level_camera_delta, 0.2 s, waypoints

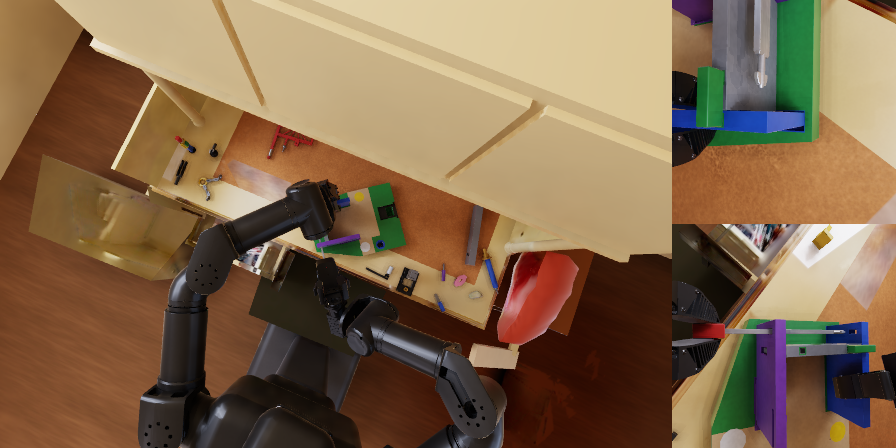R -25 1032 -19, -16 86 48, 97 5 24, 14. L 4 1058 187, 26 96 6, -23 1 97, 12. Camera 1126, 0 99 12, 100 0 0

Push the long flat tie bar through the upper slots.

R499499503500500500486 L500500500500500500488
